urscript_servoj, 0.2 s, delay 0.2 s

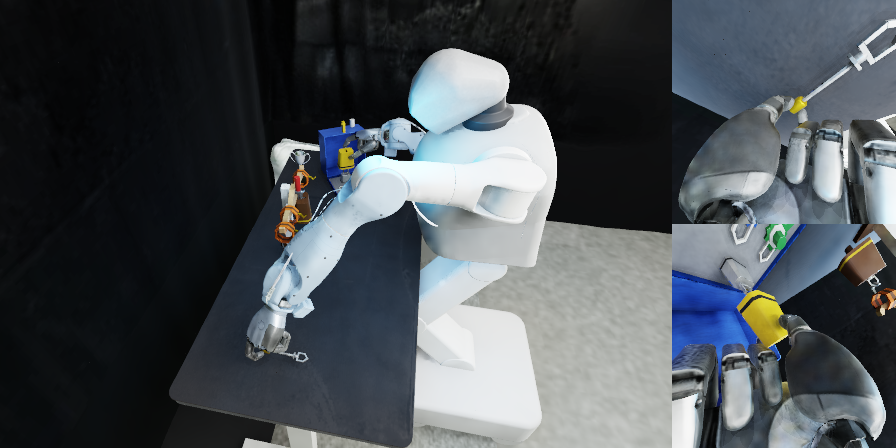R joints -12 -7 119 124 -127 24 -28, 381 -397 137, 59 24 -77, -37 93 1, 36, tips -55 -71 199, -53 -116 200, -27 -76 98, -7 -80 92, 11 -87 83. L joints 108 -8 -104 61 34 -7 -23, 545 414 41, -1 -6 -100, 25 97 -6, 14, tips -44 85 193, -44 108 194, -22 76 100, -3 78 94, 16 85 83. Camera 309 932 973, 7 -74 -67, -100 -10 0
servoj([-0.2058, -0.1281, 2.0830, 2.1699, -2.2245, 0.4237, -0.4960]) # right
rq_move(159) # right
set_thumb([-0.055, -0.071, 0.199]) # right
set_index([-0.053, -0.116, 0.200]) # right
set_middle([-0.027, -0.076, 0.098]) # right
set_ring([-0.007, -0.080, 0.092]) # right
set_little([0.011, -0.087, 0.083]) # right
servoj([1.8876, -0.1337, -1.8192, 1.0578, 0.5891, -0.1198, -0.4039]) # left
rq_move(219) # left
set_thumb([-0.044, 0.085, 0.193]) # left
set_index([-0.044, 0.108, 0.194]) # left
set_middle([-0.022, 0.076, 0.100]) # left
set_ring([-0.003, 0.078, 0.094]) # left
set_little([0.016, 0.085, 0.083]) # left

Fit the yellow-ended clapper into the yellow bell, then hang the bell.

servoj([-0.2048, -0.1264, 2.0837, 2.1699, -2.2266, 0.4256, -0.4945]) # right
rq_move(255) # right
set_index([-0.052, -0.116, 0.200]) # right
servoj([2.1162, -0.1715, -1.6290, 1.3833, 0.8925, -0.0387, -0.4113]) # left
rq_move(255) # left
